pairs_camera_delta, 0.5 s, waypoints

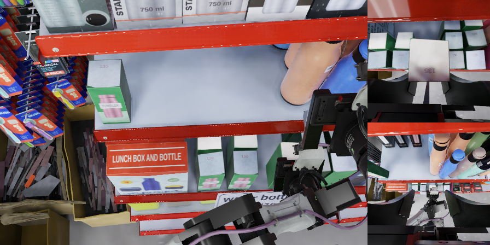R 246 -13 630, -4 -61 79, 100 -4 2, 87. L 273 119 1003, -3 -56 83, 100 -3 1, 57. Camera 884, 0 -38 -93

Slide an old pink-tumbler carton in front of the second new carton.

R: position x=+0 y=+1 z=+1 rotation rx=-0.3 ry=+0.0 rz=+0.0 grip=+1 | L: position x=+2 y=+6 z=+57 rotation rx=+1.3 ry=+0.1 rz=-0.2 grip=-36
